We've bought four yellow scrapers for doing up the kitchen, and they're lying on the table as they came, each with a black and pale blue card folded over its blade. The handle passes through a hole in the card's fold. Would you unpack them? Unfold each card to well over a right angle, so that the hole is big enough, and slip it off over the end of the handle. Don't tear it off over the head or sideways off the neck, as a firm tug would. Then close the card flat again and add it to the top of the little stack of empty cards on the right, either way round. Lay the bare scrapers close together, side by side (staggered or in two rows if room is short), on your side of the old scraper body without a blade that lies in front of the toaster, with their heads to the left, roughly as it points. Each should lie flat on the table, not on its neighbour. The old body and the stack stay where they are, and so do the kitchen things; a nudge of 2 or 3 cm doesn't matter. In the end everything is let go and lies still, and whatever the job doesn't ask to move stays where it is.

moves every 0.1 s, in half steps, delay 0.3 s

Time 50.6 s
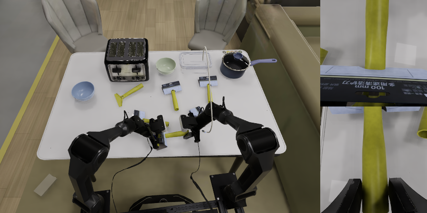C557 R531714346454588492486502599027 L506717344558581508515499401040

R484494491 L512484497
R484494491 L508484496500504496500
R484494491 L502486496500504498500
R486494491 L498488496
R490494491 L494490496500502500500
R494496492 L494492496
R496496494 L496494498500502500500
R500498494 L494496498500504500500
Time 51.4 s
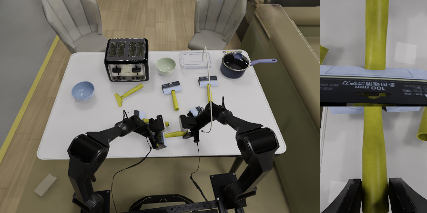C557 R530714346453588492486502599027 L504717344557582507515498401040

R502498496 L492498498498504502500
R502498496 L496498498498504502460
R504498496 L498500498500504500460
R508500498 L500498502502502500474
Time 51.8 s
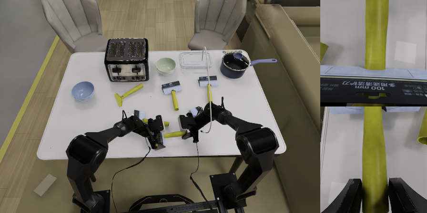C557 R529714345452587491486502599027 L503717343557582507515498401040

R512500501 L500496506502500498477
R512500501 L500496506500500498477
R512502501 L500496504500500498477
R512502501 L500496506
